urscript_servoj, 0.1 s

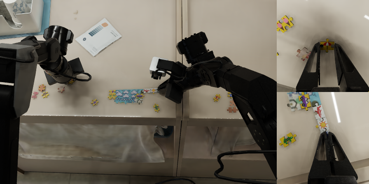R joints 30 159 -113 19 29 -42, 447 27 14, 13 63 -76, 98 -20 0, 0. L joints -5 150 -99 31 4 -31, 469 304 13, 18 9 -98, 44 -90 0, 19. Camera 18 -7 862, 44 11 -89, 7 -99 -8
servoj([0.5252, 2.7737, -1.9711, 0.3231, 0.5080, -0.7249]) # right
rq_move(255) # right
servoj([-0.0847, 2.6128, -1.7289, 0.5410, 0.0769, -0.5347]) # left
rq_move(203) # left

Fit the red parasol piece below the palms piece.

servoj([-0.0847, 2.6066, -1.7673, 0.5934, 0.0760, -0.5346]) # left
rq_move(214) # left
